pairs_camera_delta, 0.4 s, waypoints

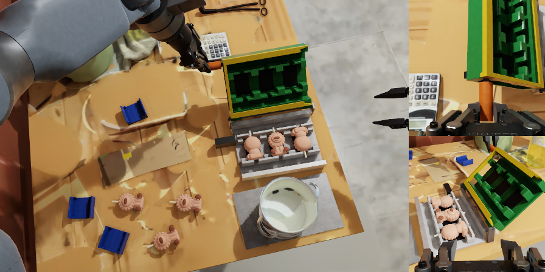R 353 -53 783, -79 5 61, 20 -92 33, 55. L 7 -152 857, 41 28 87, 15 92 -36, 17. Camera 868, -7 -35 -93

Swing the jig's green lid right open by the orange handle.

R: position x=+0 y=+0 z=+0 grip=-1 | L: position x=+0 y=-9 z=+50 rotation rx=+0.2 ry=-0.1 rz=+0.0 grip=-17
